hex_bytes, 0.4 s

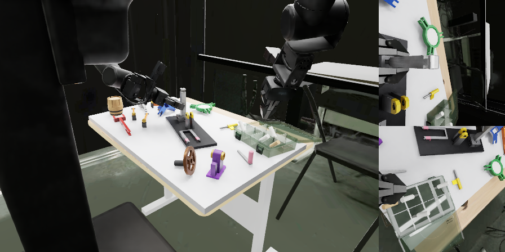R 240 264 717, -15 91 40, 98 10 14, 0. L -42 322 969, 82 48 29, 34 0 -94, 20. Camera 402, 0 40 92, 100 0 0

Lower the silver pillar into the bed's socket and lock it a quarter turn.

800800800800800800FFF7E67F9812800800800FFF
